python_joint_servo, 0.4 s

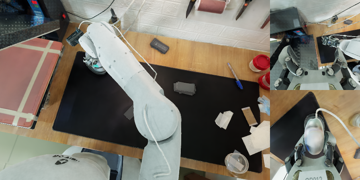R joints 10 -93 -22 -50 20 -10 64, 533 91 71, 17 30 -94, 88 -48 0, 59. L joints 117 64 -121 -71 -58 8 -62, 559 236 388, 54 -8 -84, -14 -99 0, 126. Camera 202 -162 774, 30 6 -95, 21 -98 0
right.servo_j([0.178, -1.630, -0.383, -0.878, 0.355, -0.181, 1.119])
right.gripper.move(0.059)
left.servo_j([2.047, 1.126, -2.119, -1.243, -1.006, 0.135, -1.085])
left.gripper.move(0.126)

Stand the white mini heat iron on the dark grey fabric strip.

right.servo_j([0.207, -1.632, -0.365, -0.870, 0.372, -0.186, 1.156])
right.gripper.move(0.019)
